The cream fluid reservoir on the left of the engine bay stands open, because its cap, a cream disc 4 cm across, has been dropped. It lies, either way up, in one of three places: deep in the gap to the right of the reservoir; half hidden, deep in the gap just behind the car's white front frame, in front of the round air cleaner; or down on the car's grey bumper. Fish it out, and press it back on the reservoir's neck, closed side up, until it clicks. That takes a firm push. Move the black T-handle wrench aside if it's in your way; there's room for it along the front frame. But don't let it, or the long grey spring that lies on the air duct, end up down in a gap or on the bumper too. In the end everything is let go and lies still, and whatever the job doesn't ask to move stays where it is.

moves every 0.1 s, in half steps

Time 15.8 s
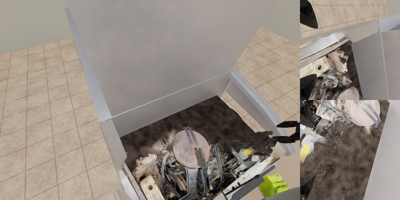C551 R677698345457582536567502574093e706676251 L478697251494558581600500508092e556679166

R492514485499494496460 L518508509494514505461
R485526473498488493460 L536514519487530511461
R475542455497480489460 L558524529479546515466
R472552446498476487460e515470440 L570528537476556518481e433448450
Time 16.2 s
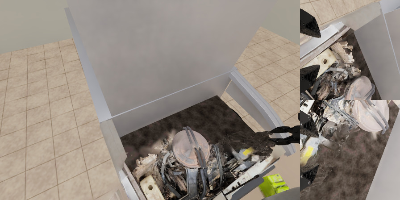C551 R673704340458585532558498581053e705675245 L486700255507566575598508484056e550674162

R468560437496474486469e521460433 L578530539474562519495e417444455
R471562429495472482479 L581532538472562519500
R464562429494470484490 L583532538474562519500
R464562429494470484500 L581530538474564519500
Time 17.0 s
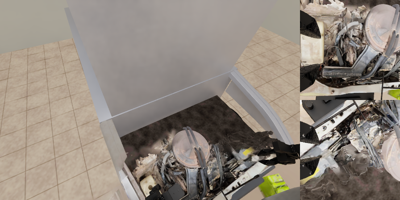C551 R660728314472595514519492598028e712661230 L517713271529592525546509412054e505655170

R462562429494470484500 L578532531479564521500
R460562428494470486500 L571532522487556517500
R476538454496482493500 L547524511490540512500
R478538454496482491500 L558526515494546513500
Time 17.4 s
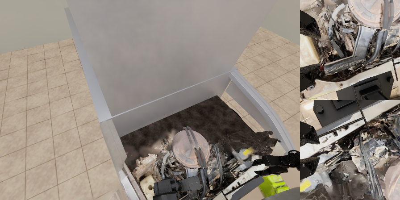C551 R655738303479597508502493600028e715659233 L528718275523597506511504401054e491651190

R474550447498476485500 L576534524500560515500
R461564433494470486500e493524523 L598542522503568511500
R463566435496470484500e484532520 L596542520503566511500
R470574446496472484500 L595542517502566513500
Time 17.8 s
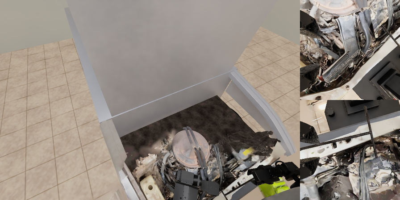C551 R649751292490599503481495598028e714663238 L545726280513599500464504407054e496664204

R473580450494472486500 L594540519505568512500e524538584
R484576470498476487500 L593540518505566512500e523526588
R487570480498480491500 L586540519506566514500
R493554488498486493500 L575534513503556511500
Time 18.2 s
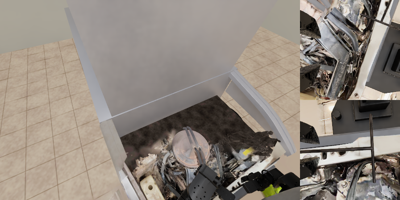C551 R646764286497600500466499594028e710669241 L561733283504600500429503430054e501670219

R496544493498488493500 L561528511502544509500
R497524497499494496500 L531514509503524505500e509500540
R498508499 L510504501501508502500e497492518
hold
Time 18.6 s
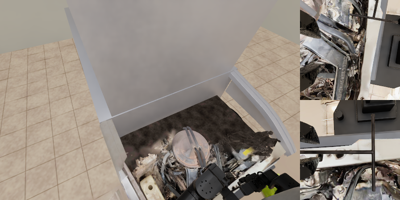C551 R646769285500600499462501592028e708672243 L569737284500600501416501445054e504672227

hold
hold
hold
R498502499
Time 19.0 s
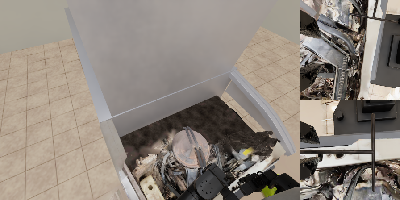C551 R646770285501600499462501592028e708672243 L569737284500600501417501445054e504672227

R498504499
R498506499
R499506502
R498506501502498501500
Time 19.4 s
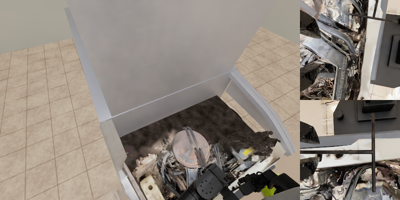C551 R645771285501600499462501592028e707672243 L569737284500600501417501445054e504672227

R498506501
R498506501
R498504501
R498504501
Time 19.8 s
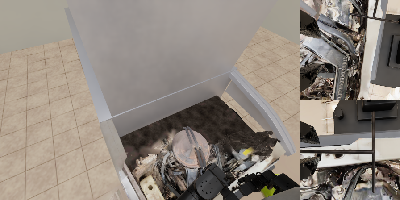C551 R645772285501600500461500592028e707672243 L569737284500600501417500445054e504672227

R498504499
R498506499
R498506499
R498506499
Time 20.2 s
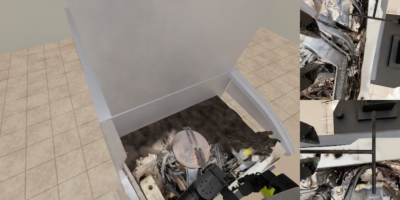C551 R645773285501600500461500592028e707673243 L569737284500600501417500445054e504672227

R498506499
R498504499
R498504499
R498504501
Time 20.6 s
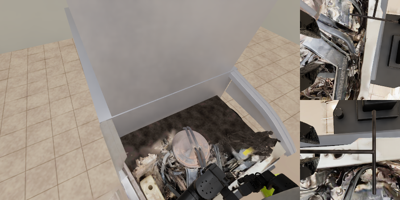C551 R645773285501600500461500592028e707673243 L569737284500600501417500445054e504672227

R498506499
R498506499
R498506499
R498506501
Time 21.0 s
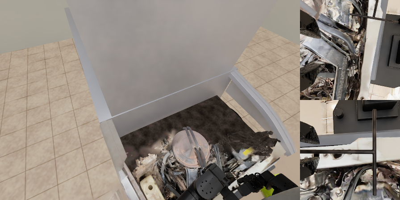C551 R645775285501600500461500592028e706673243 L569737284500600501417500445054e504672227

R498504499
R498504499
R498504499
R498504499
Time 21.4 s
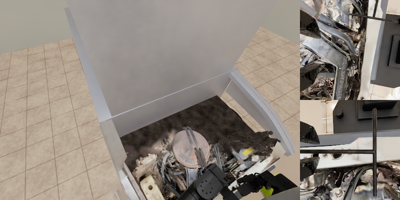C551 R645775285501600500461500592028e706674243 L569737284500600501417500445054e504672227

R498504499
R500500500
hold
R500498500
R500496500
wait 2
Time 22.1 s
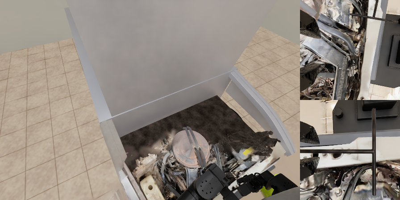C551 R645775285500600500461500592028e706673243 L569737284500600501417500445054e504672227

hold
R502498499500500500473
R502496499500500500473
R500498500500500500482
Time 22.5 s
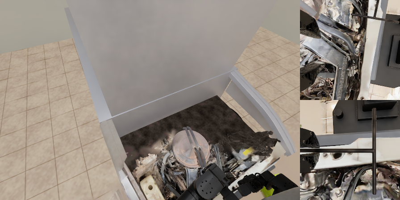C551 R645775285501600500461500592010e706673243 L569737284500600501417500445054e504672227

R499498502500500500492
R499498502500500500492
R499500504500500500492
R499500504
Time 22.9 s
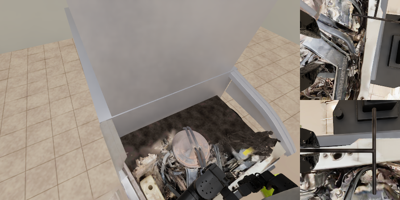C551 R645775285501600499461501592010e707673243 L569737284500600501417500445054e504672227

hold
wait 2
R499478502 L504502501497494497500
R499458502 L506506502495488494500
R516450517502496501492 L509508505496482493500
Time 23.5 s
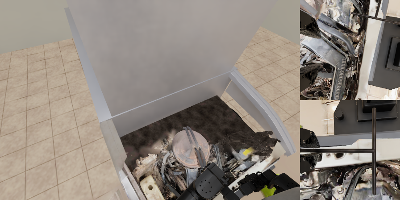C551 R646769285501600499461501592010e709671244 L569737285502600499420501440054e504672227

R536454527500494500492 L513510504494480492500e499496510
R558472544502492501492 L518510503493476490500e499494512
R569488551502492501492 L513512504492476491500
R572496552501492498492 L514514502490474491500
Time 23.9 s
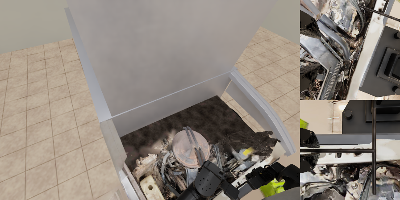C551 R657765293500600499456501590010e718663250 L572739285509599494432502427054e505672228

R565498550502492499492 L517512505491472489500
R544514534 L517512505493472490500
R529530517 L517512505493474490500e503502503
R510532503 L518512503493476490500e500498506
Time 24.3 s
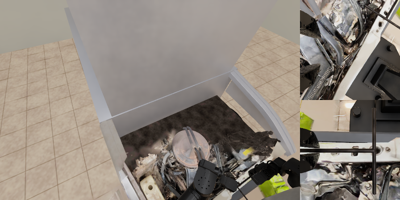C551 R665768299501600500453501588010e721659254 L575742286518598491448502415054e507674227

R501526502 L511510505494478492500
R498522501 L510510503493482494500
R498520501 L510508503495486494500
R498512501 L508504502497492495500
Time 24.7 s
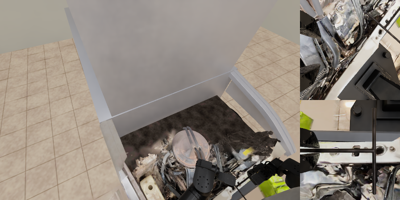C551 R665772299501600500453501588010e720661254 L576743287522597490457501410054e508675227

R496504499 L504502501e497496503
Le496494505
hold
hold
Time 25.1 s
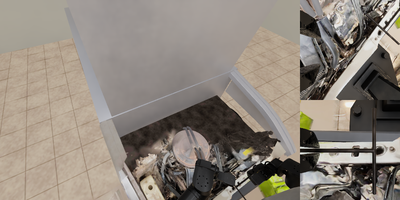C551 R665773299501600500453501588010e720661254 L577743287524597490458501409054e507674227

hold
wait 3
R499500502500500500539 L495488503499494489506
R499500502500500500539 L490478505498488479506
R498468499500498500533 L480464513501482469505
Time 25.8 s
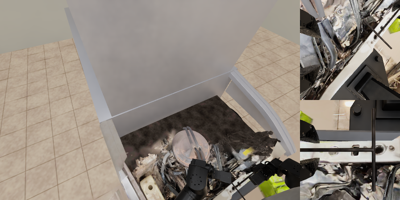C551 R665772299500600500453500588038e720661255 L576740287535593490465503406058e504673224

R499438498498496499515 L477456514501478461500
R471436494498472499505 L470454516500474458500
R441448487500448500500 L468456516500474458500
R424468482500436500500 L468456516499474460500
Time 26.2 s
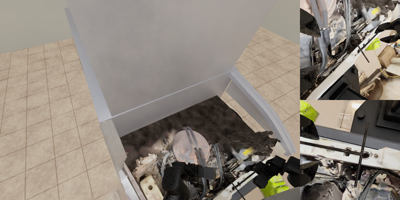C551 R656760298501600500432501574047e722658261 L573730290564577498484510402059e499668212

R421484484500434500500 L469456514497474460500
R419492485500434500500 L471456514498476458500
R420492487500434500500 L471458514500474458500
R420492489500434500500 L471458514500474458500
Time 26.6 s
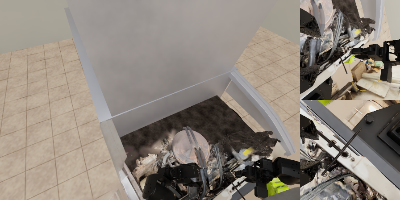C551 R640758294501600499405501532047e717664271 L568720293584553511506510401059e497666204

R419492491500434500500 L471458513498476458500
R411500491500434500500 L471458513498474458500e520516466
R405506491502434501500 L473458513497474460500e524518467
R395518488502436501500 L481464509500480465500
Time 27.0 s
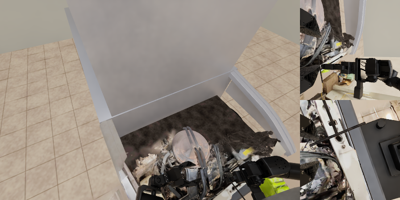C551 R621758290501600500401501483047e703675280 L563711296593527526526502403059e500668198

R392530485502438501500 L483472508502484471500
R423544492500458500500 L491486504500492485500
R459556499501478498500 L498496499
R489538501501492496500 L500494500
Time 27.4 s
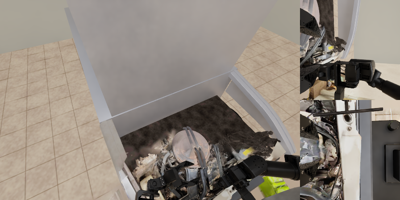C551 R607767288500600500409500458047e688683286 L561709297593518531531500405059e502669196

R499512498 L500496500
hold
R504502501
R504502499
hold
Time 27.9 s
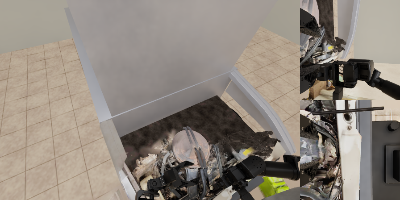C551 R607768289501600500410501457047e687683286 L561709297594518531531500405059e502669196

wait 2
R502504499
R502506499
R500506500
R498506499
R498506499
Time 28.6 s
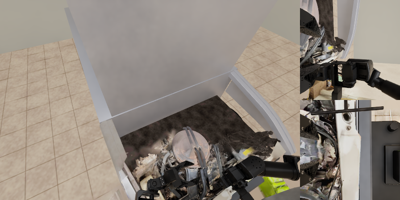C551 R607769288501600500410501457047e686683285 L561708297594518531531500405059e502669196

R498506499
R500506500
R500506500
R499506502
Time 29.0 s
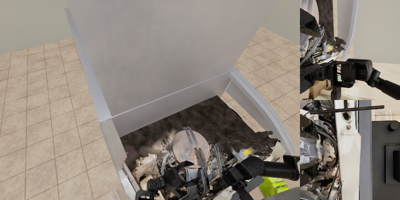C551 R607770288501600500410501457047e686683285 L561708297594518531531500405059e502669196

R500506500
R498506501
R498506499
R498506499
